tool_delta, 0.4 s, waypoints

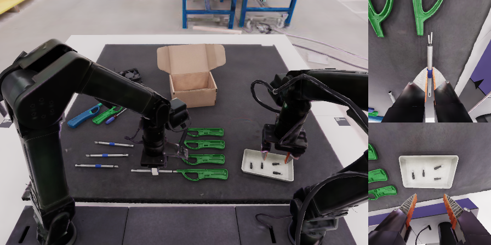R 254 526 416, 0 100 -1, 97 0 -23, 55. L -88 591 421, -4 100 -5, -1 -5 -100, 9. Camera 623, 0 69 73, 100 1 0

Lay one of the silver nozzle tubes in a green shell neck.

R500500500500500500501 L520488500505504500491
